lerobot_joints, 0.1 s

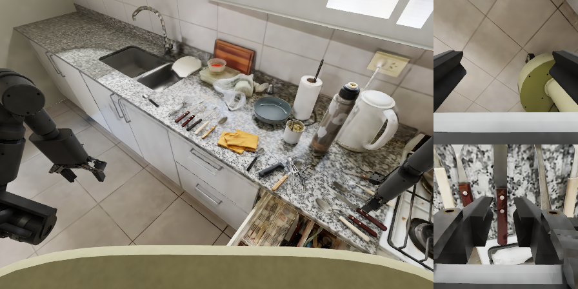R joints -50 29 57 -104 70 105 -12, 420 -493 58, 0 -1 -100, 65 -76 1, 22. L joints -126 -80 112 -110 -34 138 -40, 466 411 124, -2 -1 -100, 3 -100 1, 78. Torso joints 155. Base. Camera 117 -1 688, 66 1 -75, 1 -100 0
{"right_j1.pos": -50.1, "right_j2.pos": 29.0, "right_j3.pos": 56.6, "right_j4.pos": -104.3, "right_j5.pos": 70.0, "right_j6.pos": 105.0, "right_j7.pos": -11.6, "right_grip.pos": 28, "left_j1.pos": -126.2, "left_j2.pos": -79.6, "left_j3.pos": 112.0, "left_j4.pos": -110.5, "left_j5.pos": -33.8, "left_j6.pos": 138.4, "left_j7.pos": -40.1, "left_grip.pos": 100, "t1.pos": 155.0, "forward.pos": 0.0, "left.pos": 0.0, "turn_left.pos": 0.0}

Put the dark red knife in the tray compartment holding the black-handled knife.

{"right_j1.pos": -50.3, "right_j2.pos": 29.1, "right_j3.pos": 56.6, "right_j4.pos": -104.4, "right_j5.pos": 70.1, "right_j6.pos": 104.4, "right_j7.pos": -11.5, "right_grip.pos": 39, "left_j1.pos": -126.2, "left_j2.pos": -79.6, "left_j3.pos": 112.0, "left_j4.pos": -110.5, "left_j5.pos": -33.8, "left_j6.pos": 138.4, "left_j7.pos": -40.1, "left_grip.pos": 100, "t1.pos": 155.0, "forward.pos": 0.0, "left.pos": 0.0, "turn_left.pos": 0.0}
